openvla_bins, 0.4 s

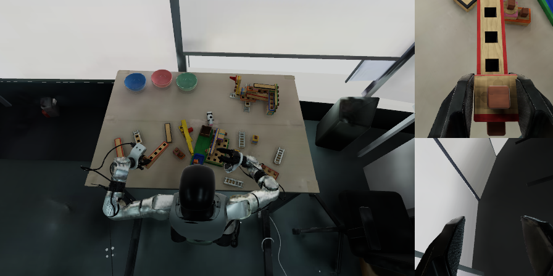R 57 70 1059, -92 -29 -28, 4 61 -79, 52. L -289 100 1099, 44 -8 90, 80 49 -34, 31. Camera 1139, 2 -48 -88

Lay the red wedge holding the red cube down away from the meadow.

129 127 128 128 128 128 167 114 139 147 129 115 124 0
